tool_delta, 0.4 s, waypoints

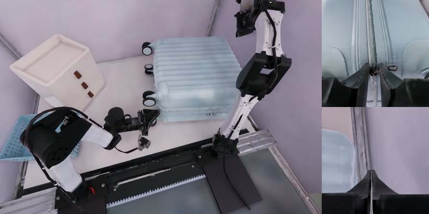R 386 430 706, 1 63 77, 96 -23 18, 0. L -14 594 338, 98 8 19, -8 100 -1, 13. Camera 720, 0 85 53, 100 0 0

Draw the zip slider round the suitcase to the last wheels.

R472473529502483493500 L498500503501496498487
